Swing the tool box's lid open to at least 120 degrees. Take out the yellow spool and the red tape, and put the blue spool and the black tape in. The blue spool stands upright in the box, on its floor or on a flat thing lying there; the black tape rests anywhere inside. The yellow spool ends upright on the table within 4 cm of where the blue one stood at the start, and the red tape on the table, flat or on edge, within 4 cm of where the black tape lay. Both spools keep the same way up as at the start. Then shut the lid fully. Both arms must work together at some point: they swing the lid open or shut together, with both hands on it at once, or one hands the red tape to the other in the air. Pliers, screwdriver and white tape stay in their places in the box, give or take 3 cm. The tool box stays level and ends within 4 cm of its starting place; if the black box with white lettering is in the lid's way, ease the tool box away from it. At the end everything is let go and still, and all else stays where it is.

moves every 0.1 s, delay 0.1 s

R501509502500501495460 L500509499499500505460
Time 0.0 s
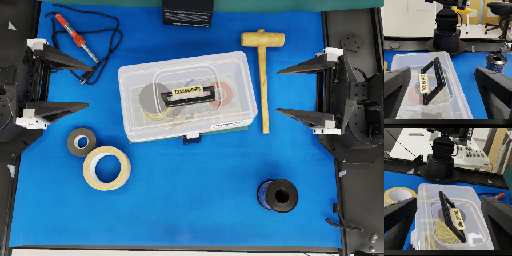C578 R552620292400500502503481598061 L465621295600500498498499400062

R503517503501501490460 L501518497498501510460
R505527505501502485460 L501527494496502516460
R506532507502503482471 L501532493496502519472
R506534508502503480485 L501534493495502521485
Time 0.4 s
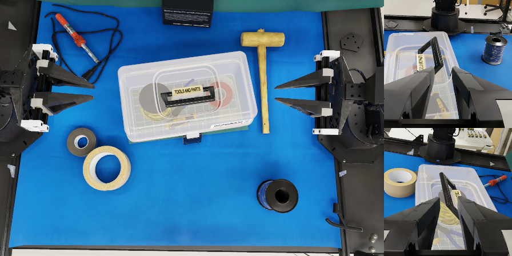C578 R553627293401513504501480598008 L465629294599514497498496400008

R506535508503502480500 L502531493495501520500
R505534507503502480500 L503530493494501520500
R505534507502502480500 L503530492495500520500
R505532507502501480500 L503529492495500520500
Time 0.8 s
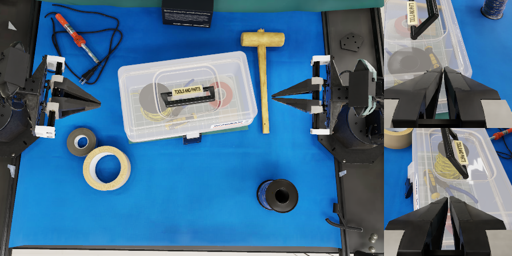C578 R556641295408538507498478598000 L464643292592540495499489401000

R504530508502501480500 L503528493496500520500
R504529508501501480500 L503527493497499519500
R504530507501501480500 L503526494496498518500
R503528507501501482500 L503524493497499516500
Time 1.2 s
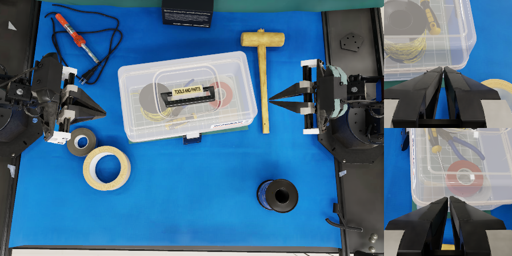C578 R559654298421561509493477597000 L464655290578562493504484401000

R502526506501500483500 L504522494497499515500
R501523507501500485500 L505520494498499514500
R500522506500500486500 L505520494498498513500
R496517504500499488500 L507516495498498512500
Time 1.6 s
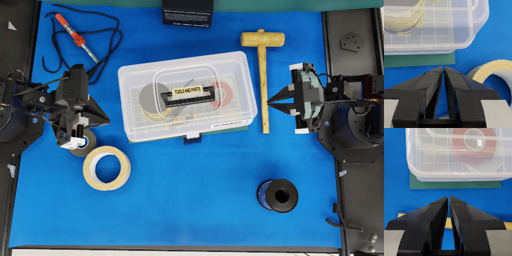C578 R561666300437577509488479597000 L464666288564577493509483402000

R492512503499499490500 L509513496499498512500
R485507501499499494500 L516508499500498507500
R481503500 L519504500
R483498499 L518500500
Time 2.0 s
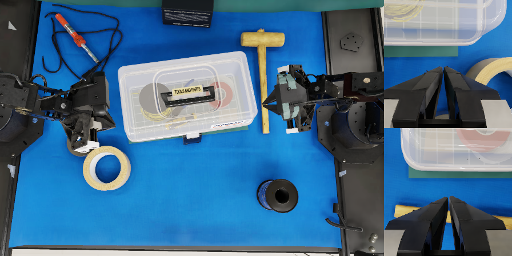C578 R560672301448585508485482597000 L466672287552585494514484402000

R484495498 L517496501
R484494497500499503500 L517494501
R484493497500499503500 L515494502
R488493498 L512493503
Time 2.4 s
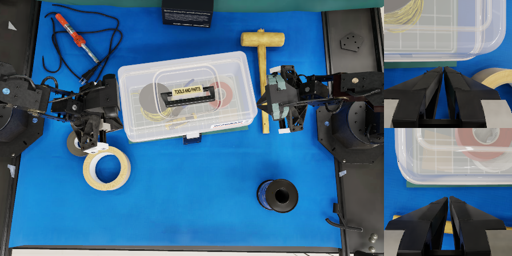C578 R556673301448585508484482597000 L470673287552585494514485402000

R487490497 L513489504
R485487496 L515486504
R487488496 L513488504
R491491497 L512488504500499497500
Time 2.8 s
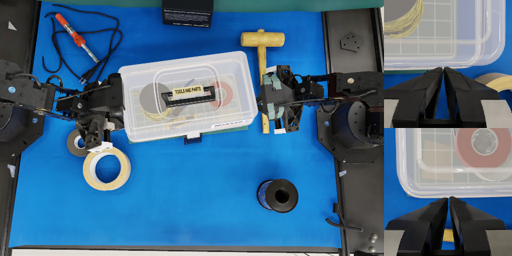C578 R553672300448585508485482597000 L471673287551586494514485402000

R492491497500499503500 L511488504500499496500
R492491497500499503500 L511489504500499496500
R492491497500499503500 L511488504500499495500
R492491497500499503500 L511488504500499495500
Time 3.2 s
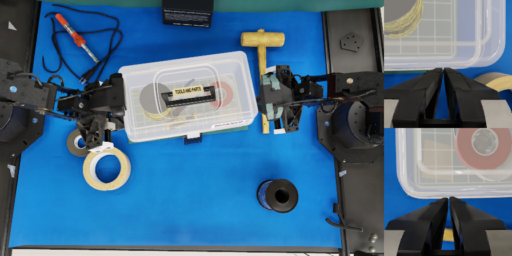C578 R553672300449586508485482597000 L472673287550586493514485402000

R492492498500499503500 L511488504500499495500
R492492498500499503500 L511488504500499495500
R493493498500499503500 L511488504500499495500
R493492498500499504500 L511488504500499495500
R493492498500499503500 L511488504500499495500
R493492498500499504500 L511488504500499495500
R493492498500499503500 L511488504500499495500
R491486498500499503500 L510482504500499495500
R490480499500499504500 L509477504500499496500
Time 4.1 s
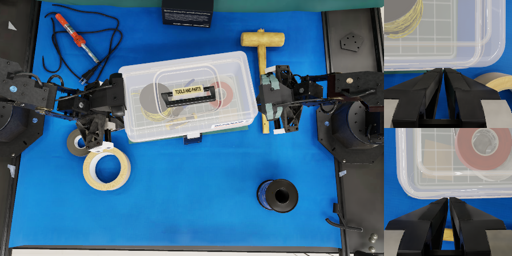C578 R553672300449586507485483597000 L472673287550586493514484402000

R491472502500499504500 L509467507500499495500
R492466504501499504500 L508461510500499495500
R491460509501500505500 L508456514500498494500
R491458512500500505500 L507454517500498494500
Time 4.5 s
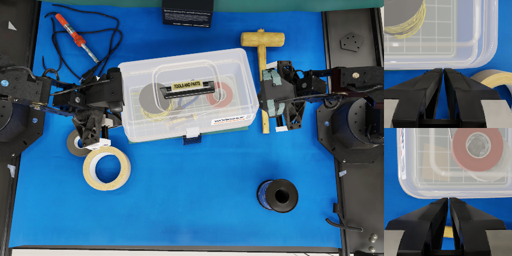C578 R553666301450586507484482597000 L471667289549587493514485402000

R490457517500500505500 L506452522500499494500
R490456520500500504500 L505452525500499494500
R489458524500501504500 L503455530500498495500
R489461527500501504500 L502457533500498495500
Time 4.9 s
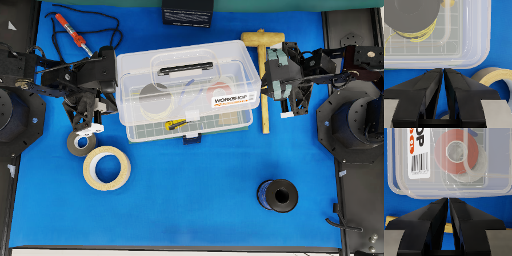C578 R552654307450586507483482597000 L470656295549587493513484402000

R488466528500501504500 L502462534501498495500
R488470529499500504500 L502466535501498495500
R487475529499500504500 L502470535501498495500
R486478529499500504500 L501473536500498495500
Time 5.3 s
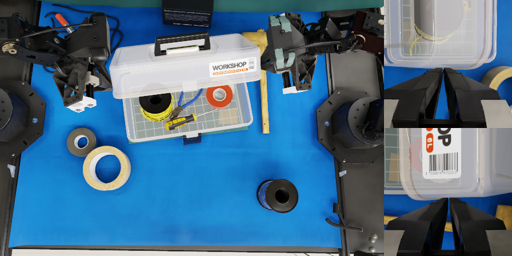C578 R550646317449586508484482597000 L468647305550586493513485402000

R485482529499500504500 L501477537500498495500
R485485529499499504500 L502480537500498496500
R483489529499499504500 L502485538500498496500
R482493529499499503500 L502488539500499496500
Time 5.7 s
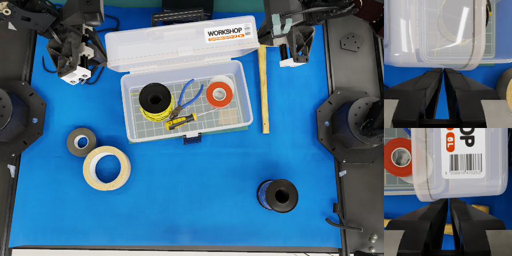C578 R548642330449586509485481597000 L466643317550586493514484402000

R481498530498499503500 L502493540500499496500
R480502529498498504500 L503498540500499496500
R482500515498498504500 L505496527500499495500
R482503510498498504500 L506498523500500495500
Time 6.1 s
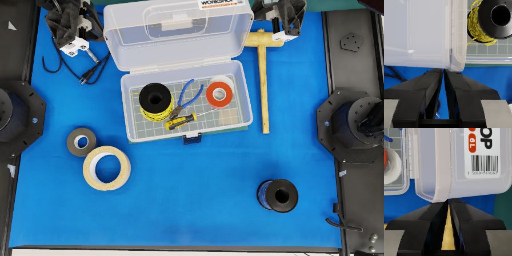C578 R546643344449586510487481597000 L464644331550587494516484402000

R482504508498497504500 L507500521500501496500
R481505509498497504500 L507500522501500495500
R481504504498496504500 L509500517501500495500
R482503499499496504500 L509499513501500495500
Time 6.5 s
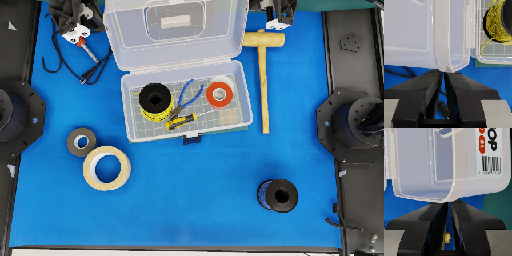C578 R545647352450586510487481597000 L463648339549587494516484403000

R483502496498497504500 L510497510501500495500
R483500493498497504500 L511496508500501495500
R483499490498496504500 L511494506500501495500
R483499489499496503500 L511493504501501495500
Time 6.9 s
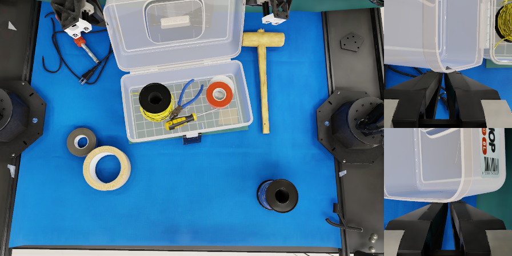C578 R544650357449586510488481597000 L462652343549587494516484403000

R482499489498496503500 L512493504501501495500
R483499489498496503500 L512493504501501495500
R483498488499495504500 L512493503501500495500
R483496485499495504500 L512490501501500495500
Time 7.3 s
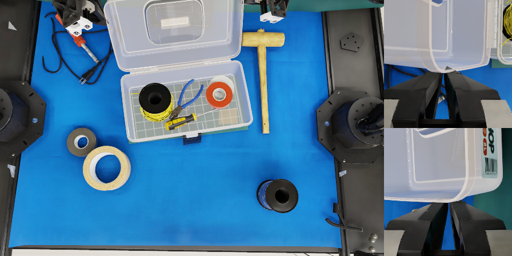C578 R544652359450586511488481597000 L462654345549587493516483403000

R483494484498496504500 L513489499501501495500
R484494482498496504500 L512488499501501494500
R484493482498496504500 L512488498501501494500
R484493482498496503500 L512488498501501495500
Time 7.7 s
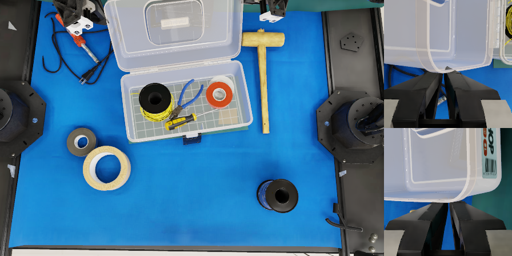C578 R544652360449586511488481597000 L462654346549587493516484403000

R484493482498496503500 L512488498501500495500
R484493482499496503500 L512488498501500495500
R484493482499496504500 L512488498501501495500
R483493482498496504500 L513488498501501495500
R484493482498496504500 L512488498501501495500
R484494482498496503500 L512488498501500495500
R484493482499496504500 L512488498501500495500
R492497491499498502500 L507493499501500497500
R499499501500500500500 L500500500500500500500
R510496500 L490499498500500498500
